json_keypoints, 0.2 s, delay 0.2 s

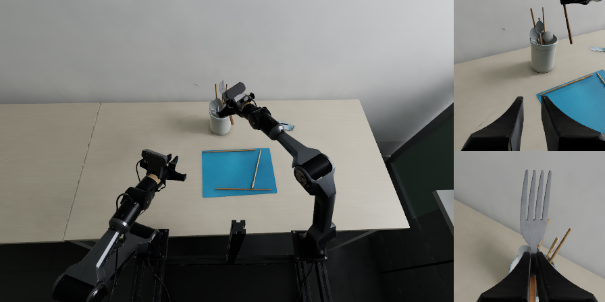R 503 22 277, 76 49 -42, 56 -82 6, 5. L 247 214 246, 86 -31 -42, -34 -94 0, 18. Camera -188 39 1046, 51 -2 -86, 0 -100 2
{"right": {"points": [411.9, -37.0, 327.0, 496.2, 32.4, 275.9, 510.6, 11.5, 277.4]}, "left": {"points": [144.3, 251.1, 295.4, 240.5, 196.1, 245.6, 253.5, 232.3, 245.5]}}

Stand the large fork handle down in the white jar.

{"right": {"points": [449.7, -24.4, 315.7, 543.9, 46.5, 291.2, 553.8, 29.4, 288.0]}, "left": {"points": [144.5, 251.1, 295.1, 240.7, 195.9, 245.3, 253.8, 232.5, 245.2]}}
